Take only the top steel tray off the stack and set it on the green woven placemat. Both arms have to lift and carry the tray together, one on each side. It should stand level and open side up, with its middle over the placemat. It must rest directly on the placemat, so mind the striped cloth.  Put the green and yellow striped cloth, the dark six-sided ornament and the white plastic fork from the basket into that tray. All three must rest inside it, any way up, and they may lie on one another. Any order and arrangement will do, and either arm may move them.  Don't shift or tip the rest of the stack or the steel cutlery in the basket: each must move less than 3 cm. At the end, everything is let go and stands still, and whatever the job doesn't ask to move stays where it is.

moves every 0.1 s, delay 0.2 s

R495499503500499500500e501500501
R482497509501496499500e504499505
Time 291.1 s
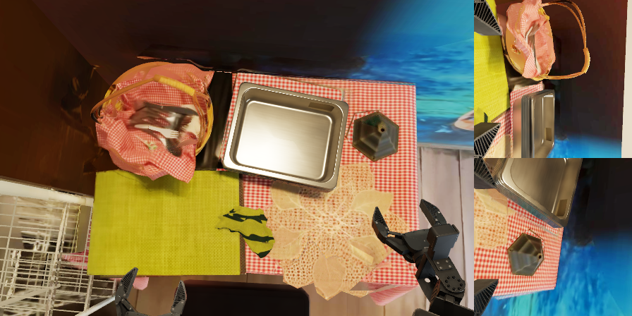C579 R596731271489559580599498516108e587721151 L453728232525524594597499474108e425678094

R463493518503491498500e508497510
R445490523504486498500e511495515
R430491523504483497500e514493520
R419493519503482497500e517490522
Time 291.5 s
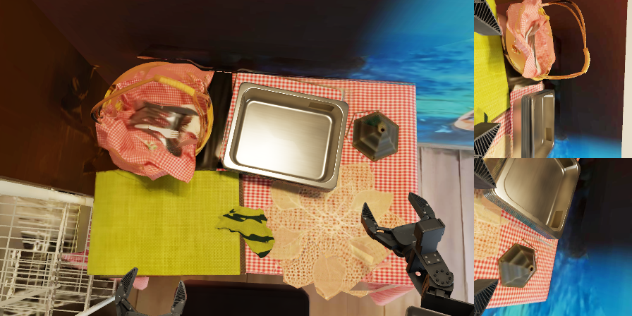C579 R579729278479556580595495529108e590719155 L453728232525524594597499474108e425678094

R411498510502480497500e519488524
R410504499501480497500e520485523
R414514485499481497500e520483522
R423523473496483496500e521481521
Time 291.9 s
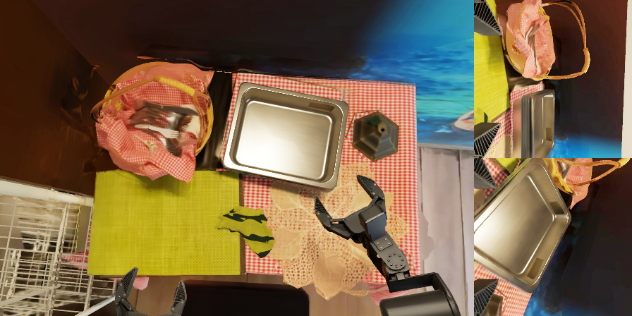C579 R548728281462555574586492551108e596715162 L453728232525524594597499474108e425678094

R437532463493486496500e521480520
R452538457492488495500e520479517
R469544454490492494500e519479514
R483545452488495493500e517480512
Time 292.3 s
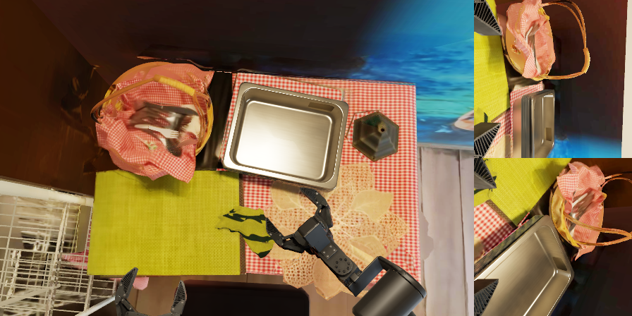C579 R519742265450564558573494569108e605707170 L453728232525524594597499474108e425678094

R497543454488497493500e516481509
R506538460489499493500e514482506
R511532466491500493500e512485504
R511523475493501495500e508489502
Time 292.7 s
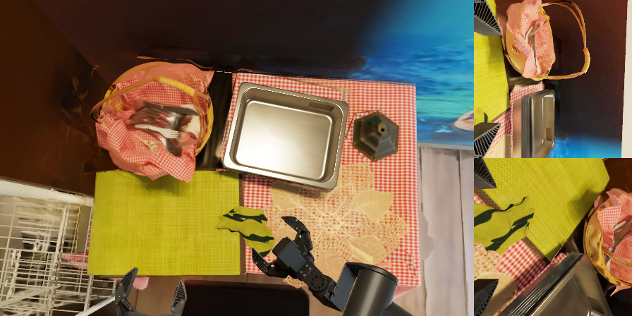C579 R517757248454576546570499571108e610701173 L453728232525524594597499474108e425678094

R508514485496501497500e505493501
R504506496e502497501
R502502500
hold
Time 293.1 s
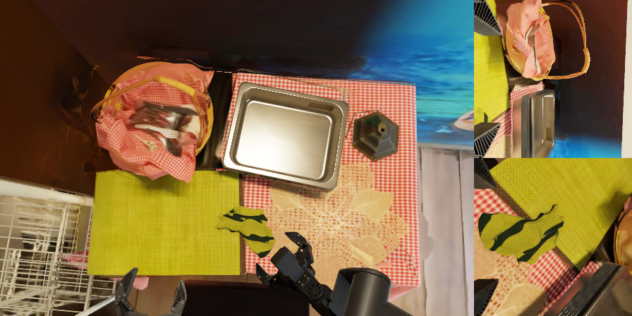C579 R519763241458581542571500571108e613697174 L453728232525524594597499474108e425678094

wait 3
R498502504
R494504507
R488507511500500500479
R485509514500500500479
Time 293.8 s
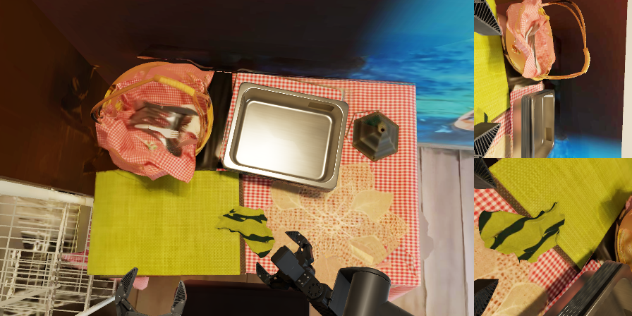C579 R519764243459581542571500570108e612698175 L453728232525524594597499474108e425678094

R482512517500499500463
R481514518499499500473
R483518515499500500478
R486520513500500500489
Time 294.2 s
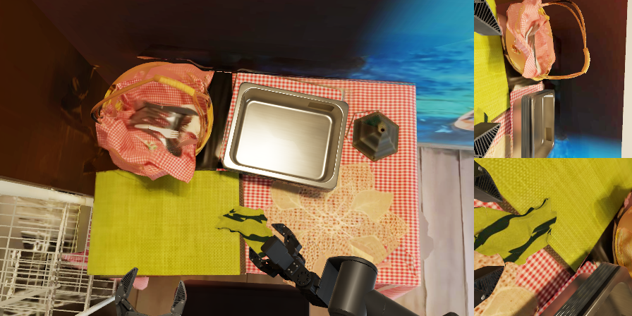C579 R512770251459581542571500571070e605703180 L453728232525524594597499474108e425678094

R489520508500500500493
R492518505
R495513502
R497509500
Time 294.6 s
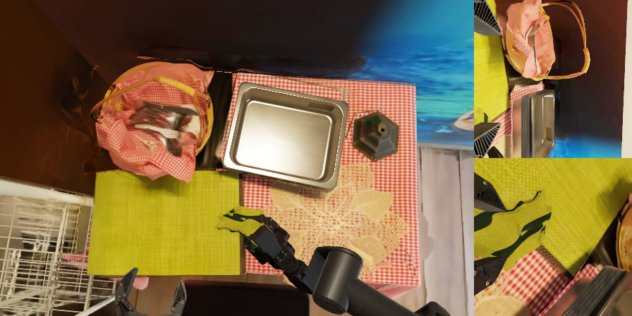C579 R509776254459581542571499570061e600706183 L453728232525524594597499474108e425678094

R498505499499499500460
R499504498499500500460
R502504499499500499460
R504506498499500499464
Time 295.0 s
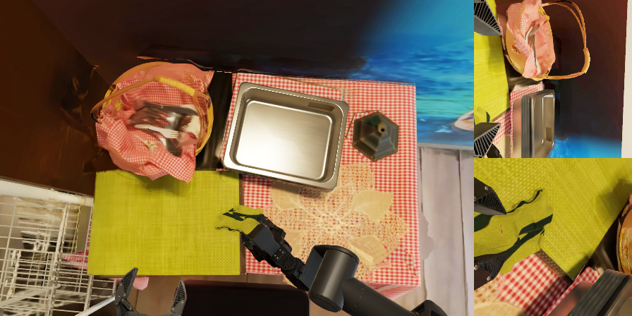C579 R507777255457580542571500571030e599706183 L453728232525524594597499474108e425678094

R503505496499500499475
R502505495499500499482
R502505495499500499482
R501504495499500499482
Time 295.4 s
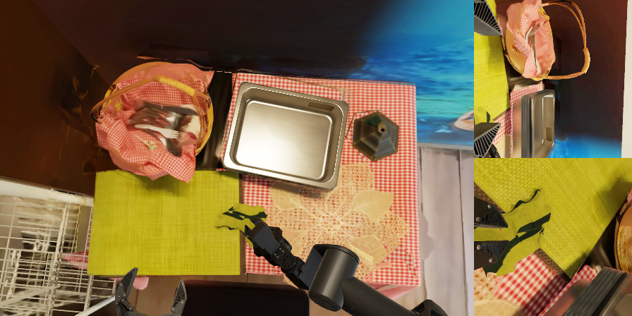C579 R507777256458580543571500570018e599706183 L453728232525524594597499474108e425678094

R501500496
R501495496
R500490497
R500485500
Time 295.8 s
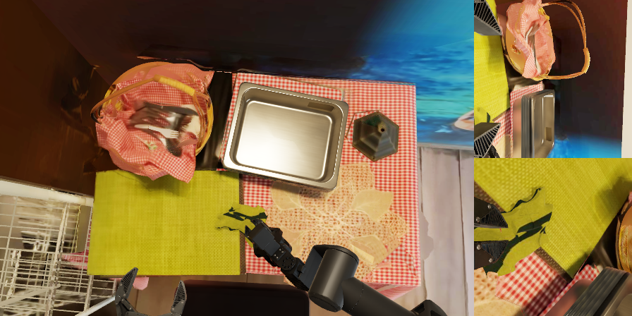C579 R508777254459581542571500570017e599706183 L453728232525524594597499474108e425678094

R500483503501500501485
R500483505501500501488
R500488505501500501491
R499492506502500501491
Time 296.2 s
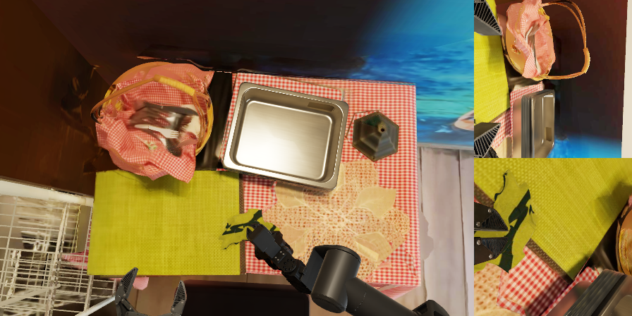C579 R508773253459582540571501571009e600706184 L453728232525524594597499474108e425678094

R498495504502500500491
R497494504
R497495503
R497495503
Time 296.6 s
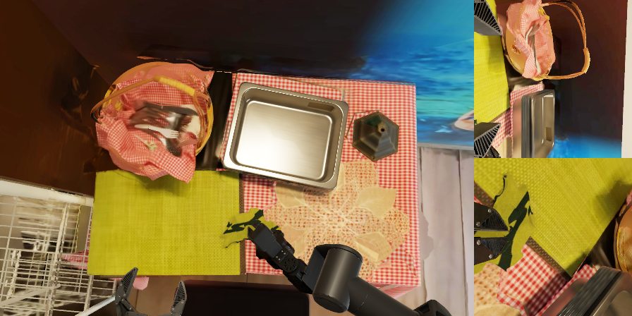C579 R509772254459582541571500571009e600705184 L453728232525524594597499474108e425678094

R498496502
R498497502
R499498502
R500499501
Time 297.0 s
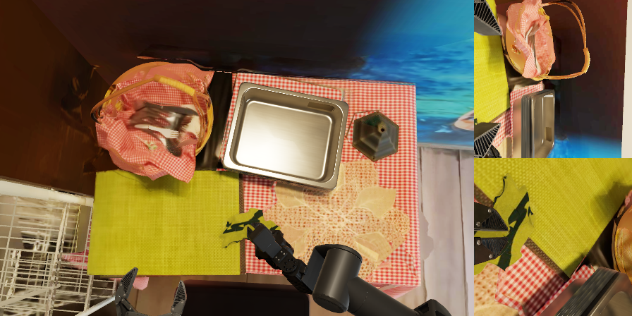C579 R508772254459581541571500571009e600705184 L453728232525524594597499474108e425678094

R500499501
hold
hold
hold
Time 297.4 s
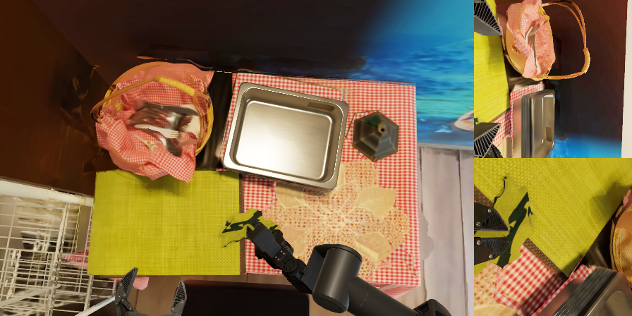C579 R508771254459581542571500571009e600705184 L453728232525524594597499474108e425678094

hold
R500499500
R500498500
R500484500 Le476496507
R500470500 Le468495509
R499461505 L503501498
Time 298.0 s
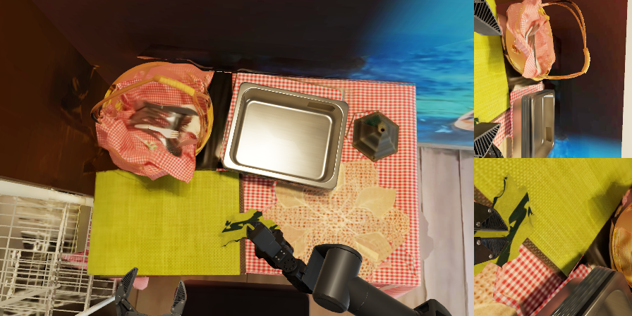C579 R508769253459582541571500571009e600705185 L452727232524523594597499475108e424678095

R500461507 L500501499
R500463508 Le479497508
R500464511 Le474496510
R500464514
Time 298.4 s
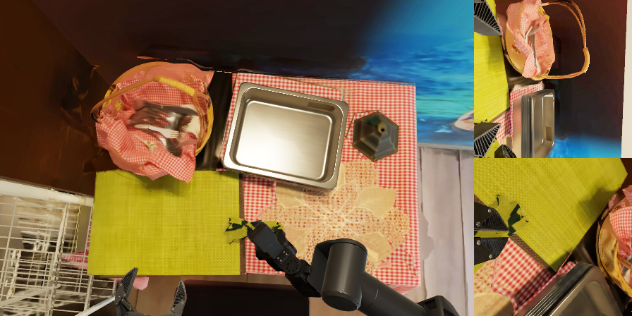C579 R508753255459581541571500571009e599702190 L453727232525524594597499474108e417677097

R501464516e502480522
R503468521e504475524
R506472527
R506474528 Le488498506
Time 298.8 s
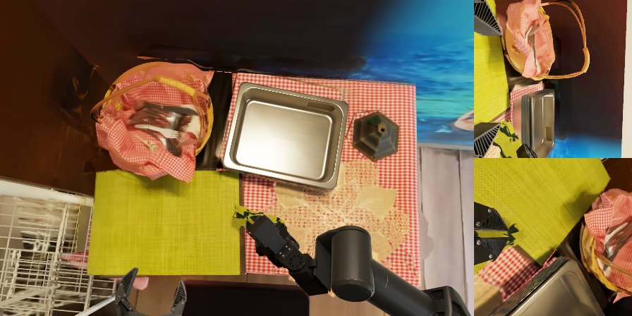C579 R508739261458581541570500571009e598696198 L453728232526524594597499474108e413676098

R505477530 L500500501e489499506
R506481533e501473519 L500501502
R507483534e502471518 L499501503
R511489536 L497501510500500500493
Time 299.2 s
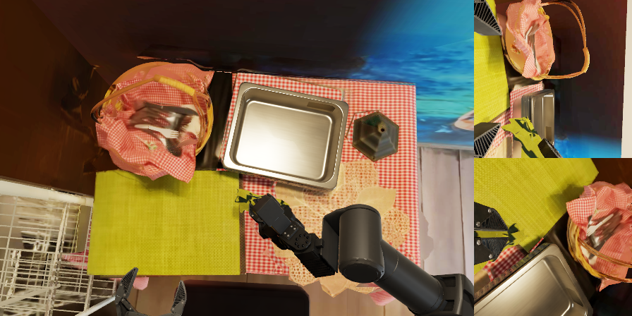C579 R509732271458581541570501571009e597689205 L453728232526524594597499474108e411677100

R510493537 L496503517500500500493
R509496534 L495502520501500501494
R509497535e497478512 L494503526501500501485
R510499535e497476512 L492504531501500500487
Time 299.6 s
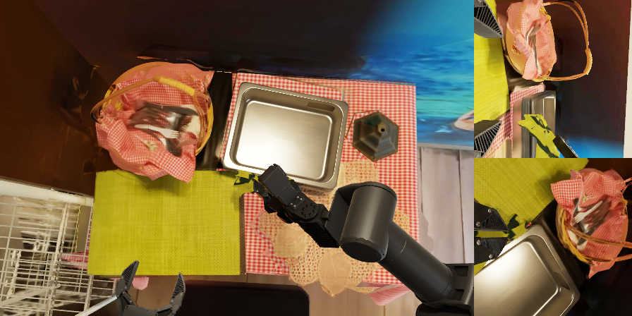C579 R512728285458581542570500571009e596680211 L452730237525525593597498474102e410682103

R512500536 L492503533502500501490
R511504535 L492503535501500502483
R508508534 L493504537500500502486
R508510532 L493502538501499502490
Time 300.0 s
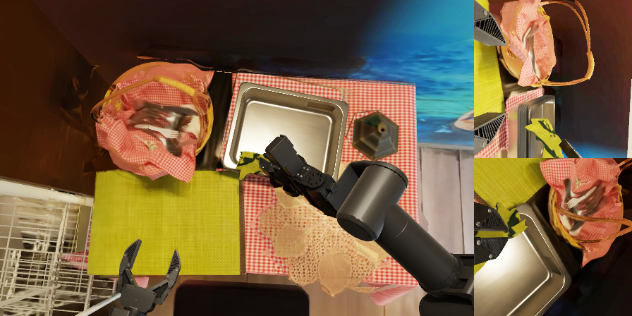C579 R516729301458581542570500571009e593673216 L450733251526526593597498474083e408694112

R506519527 L499502535499499504484
R504527524 L507501531497499506487
R503532520 L511498529497499506490
R499534512 L518495525496499507486
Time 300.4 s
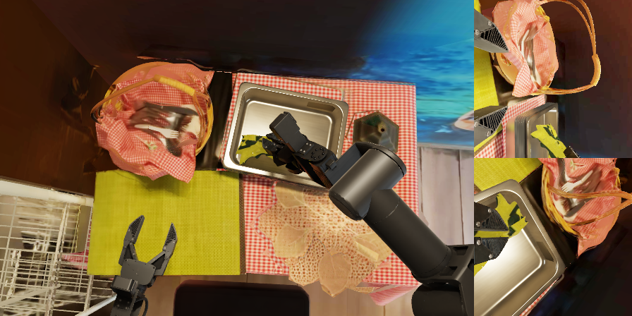C579 R518736313458581542571499571009e588672219 L450736263522532592597503476066e406705125

R496537505 L523495521495498508489
R494538499 L524492517497499508492
R496527498 L516492512499500505500
R495520497 L512493509498500504490
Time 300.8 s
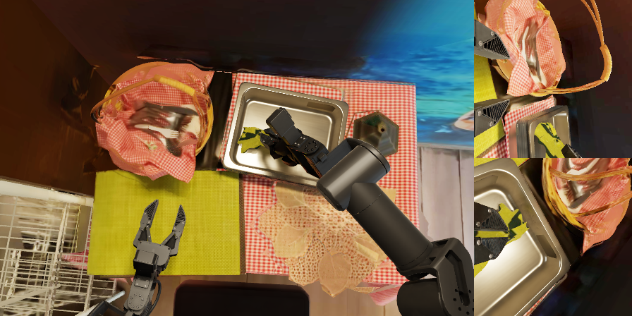C579 R516747316459581543571499571009e583675220 L457737269516540590597511477055e408713137

R494518497 L511497508497499505491
R494520495 L512494509499499504493
R495517495 L509495507499499504500
R496515495 L506496505499499503500
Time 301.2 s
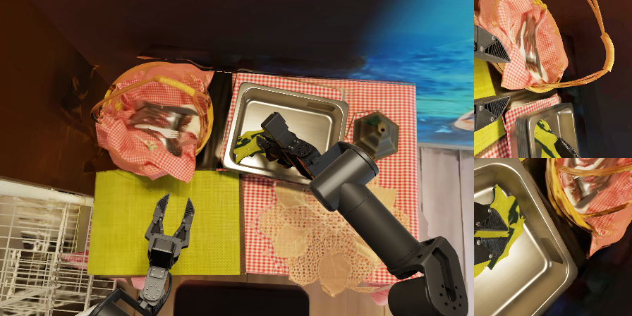C579 R515753315459581543571499571009e581678219 L461736272513545588596516478046e411718146

R496514495 L505496505499499502500
R496514494 L504497504499499503500
R495514493 L504497505
R495514492 L504497504500500502500
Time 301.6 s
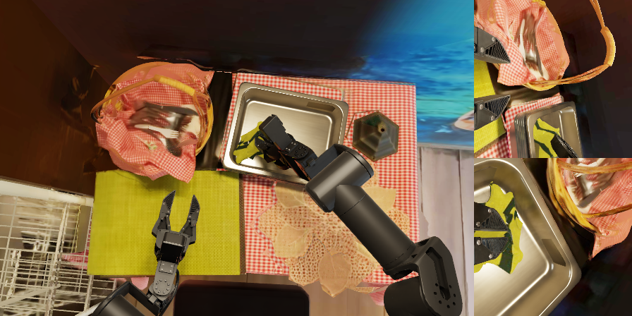C579 R514756316459580544571498570009e579680219 L465736274511548587596518478046e416722153

R496516492 L502499503499499503500
R496513492498499500540 L500498503
R496509493498499501540 L499498502
R495506494498499501540 L497499501
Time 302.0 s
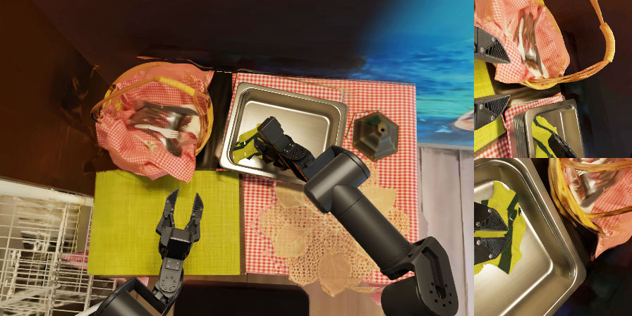C579 R514759315460581543571498570015e579681219 L466736275510549587596520478046e418723155

R499503497499500500540 L498499501
R500503498499500500533 L498499501
R501502499500500500523 L497499501
R501502499500500500510 L498500500
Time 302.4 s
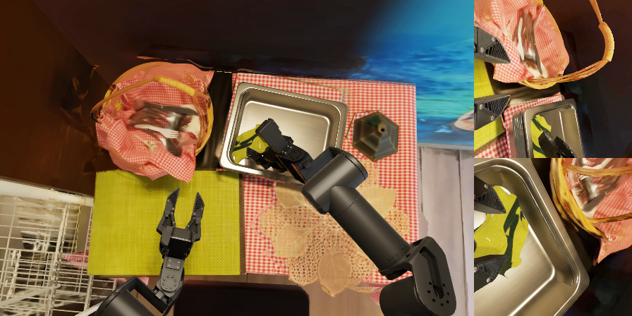C579 R512760314458581542571500571069e578682219 L466735275509549587596520478046e418723156

R501502499
hold
hold
hold
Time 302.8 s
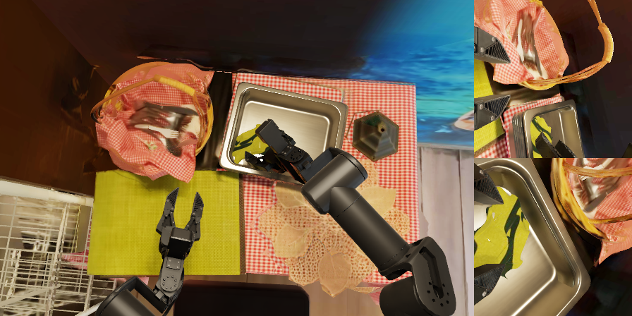C579 R512760314458581542571500571079e580681219 L465735275509549587595521479046e418723157

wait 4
R502488498 L503501502499500501500
R504477496 L507502504
R509467495501503500500 L512501507499500502500
R512464492501506500500 L514503508499499504500
R513466489501507500500 L516502509500499504500
R519477485501511500493 L518502509499500503500
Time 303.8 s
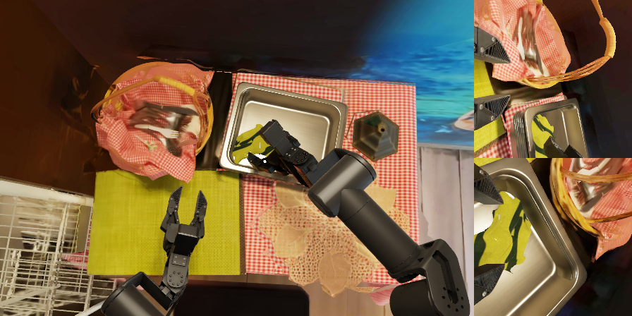C579 R516748310462581544575499566079e586681216 L470737277505551586595525479046e422725163

R524488480501514500493 L518503509499500504500e512502524
R527497475501516500490 L517502510499499504500e512501525
R526499475501517500493 L517503510498500504500
R526502475501517499491 L518501511499500503500
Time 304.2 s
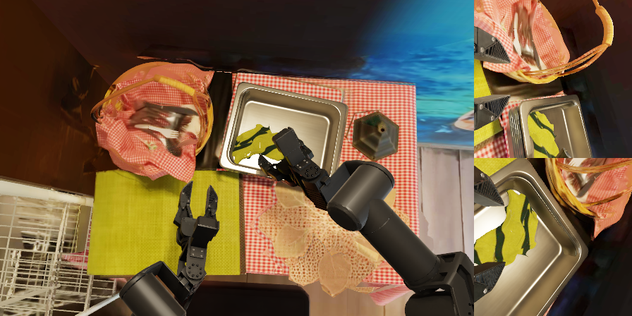C579 R527743302474580554587496548071e594685209 L476739281501553585593530480046e429726170

R526501476501517499494 L518502510499499503500
R526501475501518500491 L517503509499499504500
R527501475501518500494 L517502509499500504500e512497522
R526502474501517500491 L517502510499500504500e509496523
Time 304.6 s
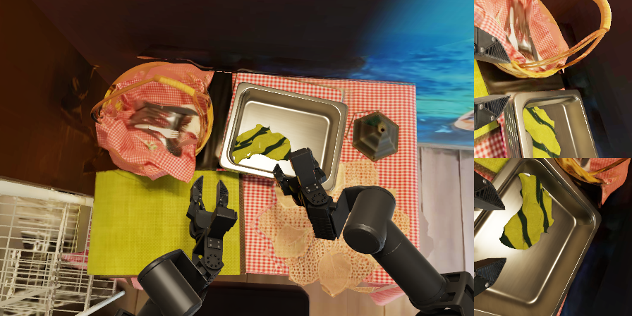C579 R537743294489579560596494527063e599692200 L482740284498554584592534480046e434726177

R526502475502517500494 L516502511499499504500
R524502477501516500491 L517502509499499503500
R520502479500513500493 L514502507499500503500
R516500484501511500500 L511501506e503495517
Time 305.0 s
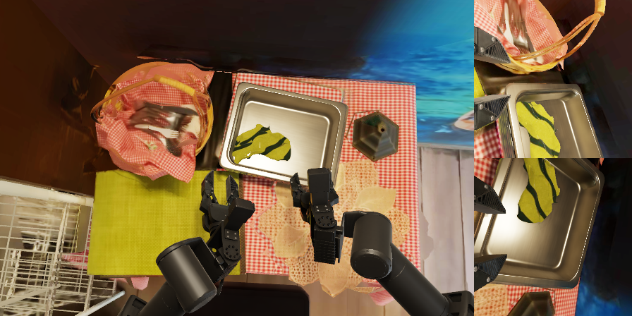C579 R548743285505578563600492502054e603698191 L488742287494555583590539480046e439725184

R508501491500506500500 L506500504e496495515
R506501493500504500495 L502500505500500502500
R508499494501506500495 L504500504499499502500
R509500493501506500500 L507500503499500502500
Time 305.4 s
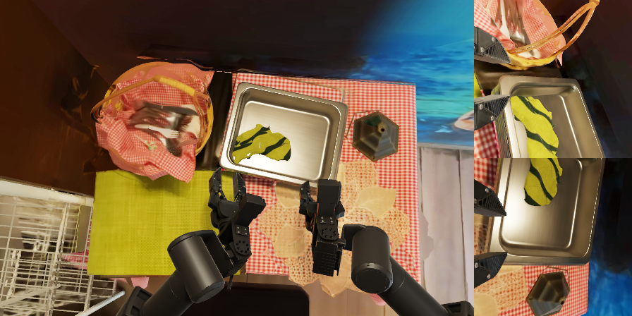C579 R553743280513577562599492489048e605700186 L491743289492556582589542480046e441723189

R507500494500504500500e505497497 L506500503e495495513
R507499495500504500500e506495498 L504500503e490494514
R505499495501504499500 L501499504
R504499496501504500500 L503499503500500501500
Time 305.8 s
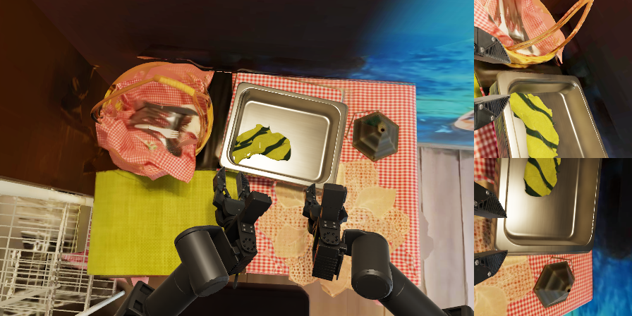C579 R556743277517577561598492483045e606700184 L492743290491557582588542480046e442722191

R504501495500503500500 L504500502
R504500497 L504500501e495495511
R502499499e504494502 L502499501e493495510
Re504494503 L498499503
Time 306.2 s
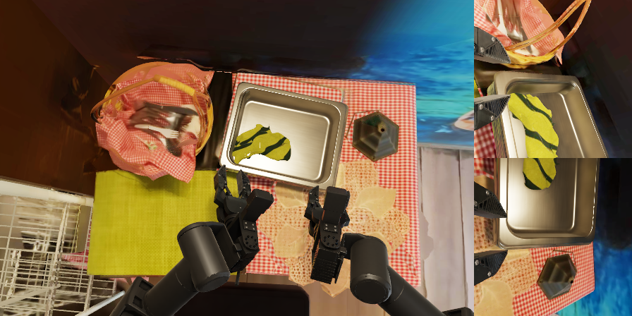C579 R558743276520576561597491479045e606700183 L494743290491557582588542480046e441721194

R499498501
R498499501
R499499501
hold
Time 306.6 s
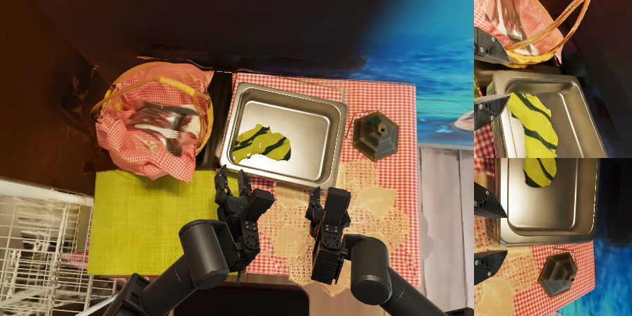C579 R558743276521576562597491478045e607699184 L494743291491556582588543480046e439720197

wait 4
R502501508502500499500 L501501508501500501500
R503502517504500498500 L502503516
R506505526505500497500 L502504527503501502500
R507507532506499497500 L502505534504501502500e491484526
R506506525505500497500 L501504526502501502500e492485522
R506506525505500496500 L501504527502501502500
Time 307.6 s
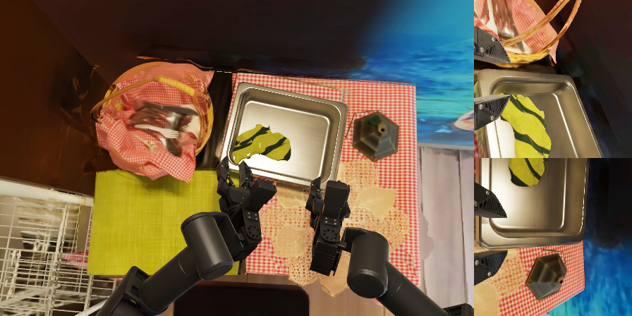C579 R561744287523570568597490478045e605699186 L495745301491554584587545481046e438716203

R506506531506499496500 L504505532503502501500
R508506531506500497500 L502505532503501502500
R507508531506500497500 L502507532503501502500
R507511532506500496500 L505509532503502502500
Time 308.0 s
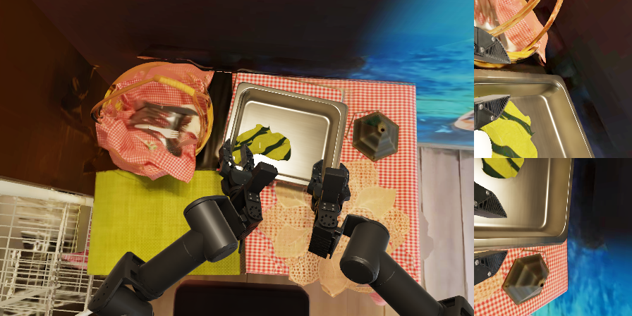C579 R563746299525562574597487478045e602700190 L496748314492551586586548480046e438711210

R505510524505500497500 L503507524503501502500
R504512517503500498500 L503509519
R503514514 L504512516e506491510
R503512511501500499500 L503510511501501501500e503492509
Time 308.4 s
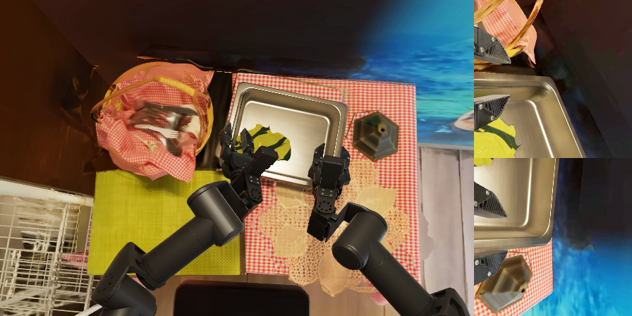C579 R565750309527556578596485478045e598701192 L497752323492548587585549481046e441707215

R502510507501500499494 L501507507501501501494
R502511504500500500494 L501510504500500500494
R500508502500500500460 L501506502500500500460
R501503500500500500460 L503502500500501500460
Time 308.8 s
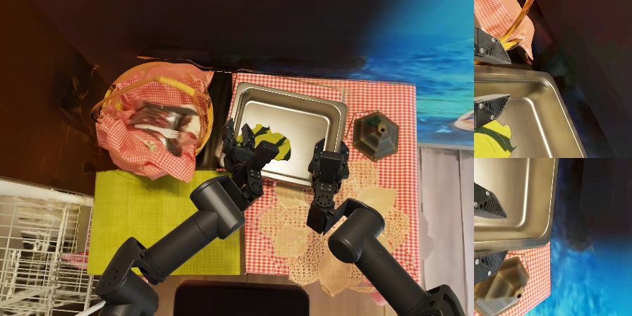C579 R566754312527555579596485478036e596702193 L497756326492547588585550481036e442706216

R499502499500500500470 L502499500500500500470
R500502499500500500489 L501499500500500500489
L502499500500500500493
L502499500500500500493
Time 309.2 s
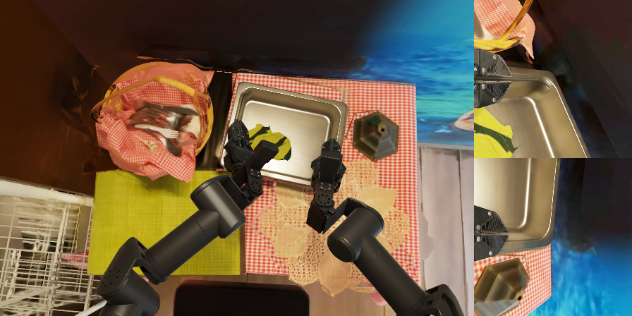C579 R566754312527555579596485478003e596702194 L497756326492547588584550481008e443706216

L501500500500500500493
R501499500 L502497500
R502496500 L503494500
R503492501 L504491501
R504490501 L505488503
R504488503 L505486504e499492508
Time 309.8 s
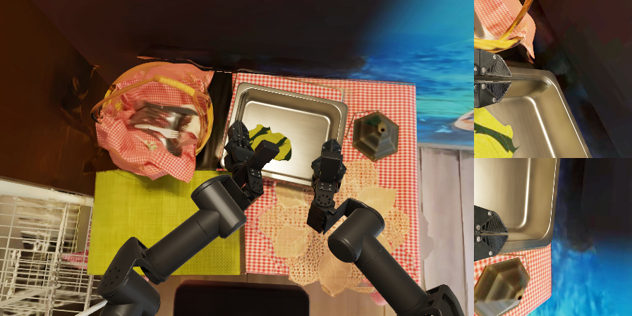C579 R566754311527556579596485478003e596702193 L498756326492548587584550480008e443705217

R503487504 L504486504e498491508
R501490503 L502489504
R500494502 L501493503
R499495502 L500495502
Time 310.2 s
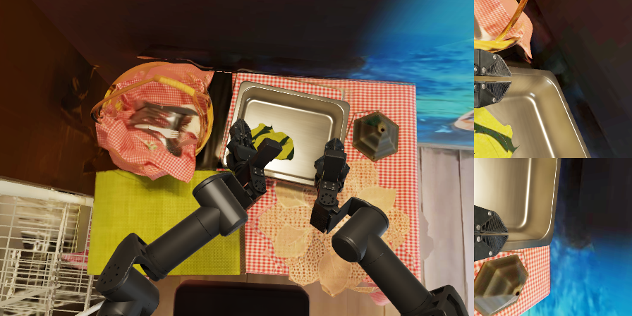C579 R568751312527556579596484478003e597701194 L499753326492548587584550480008e443703219

R499495502 L500495502
R499495502 L500495502
R500496502 L500495502
R500497502 L501497502
R500498501 L501498501
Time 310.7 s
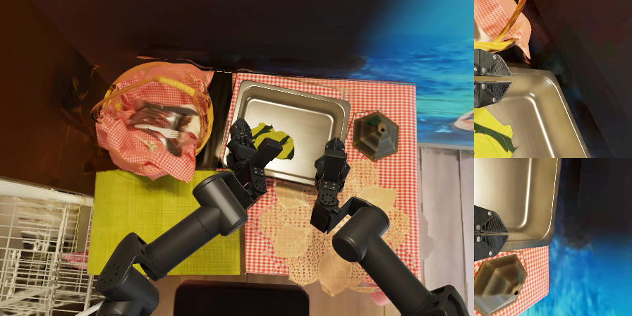C579 R568751312527555579596485478003e597701194 L499752327492548587584550480008e443703219

hold
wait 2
R500492500 L500493500
R500486500 L500486500
R499477502 L500477502
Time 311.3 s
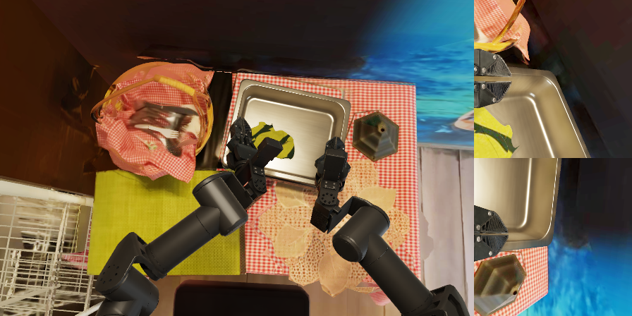C579 R568750312527556579596484478003e598700194 L499751327492547588584550480008e443702219

R499472502 L500473502
R500467502 L500469502
R499466502 L500467501
R498469492 L499470491
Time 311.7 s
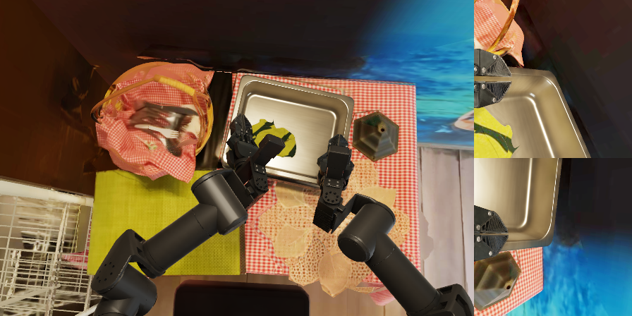C579 R568739312527556578596484478003e601697195 L499739327492547588584550480008e441700221

R498473481 L498474480e487500499
R497484471 L498486470e484507493
R496493466501500499497 L497494466500500499493
R495500464 L496501463
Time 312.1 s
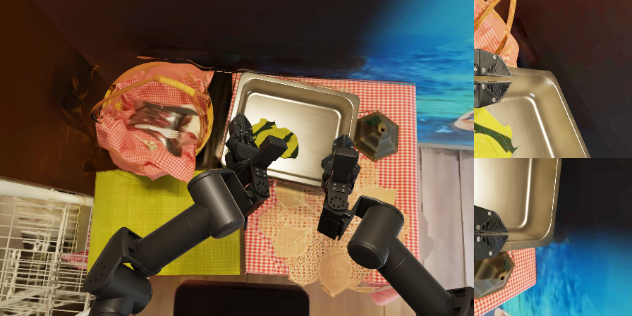C579 R567729306527555579596484478003e604695193 L499730320492546588584550481008e438701220

R494502463 L495504462
R494504464 L495506463
R493505464499499501497 L495506463
R493506464 L494507462
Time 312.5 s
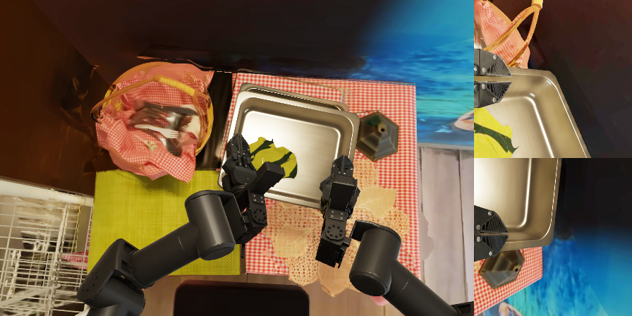C579 R565728290528554579596484478003e609696184 L496730304491546588585550482008e433708213

R494506464500499500497 L494507462499500500493e498522471
R492506467500498500497 L492507463499499500493e501523468
R490507468499497500497 L490508463499498499493
R486506473499497500497e500508484 L486508466499497499493
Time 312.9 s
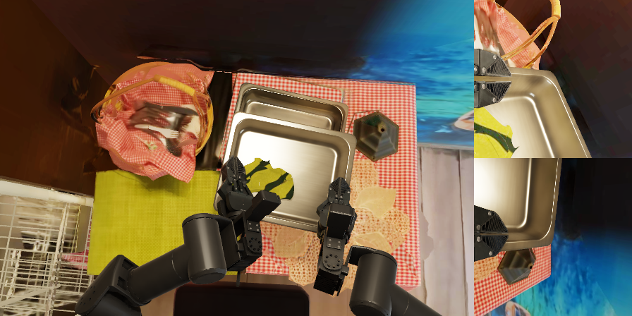C579 R562729276526554580597484480003e612697177 L493731290490545588585550484008e430715202

R483507477499496500497e497510487 L482507467499496500493
R479507482499495501497 L478507471499496500493e505520459
R476506485499495500497 L476507472498495499493
R474506489500494500497 L473507473498494500493
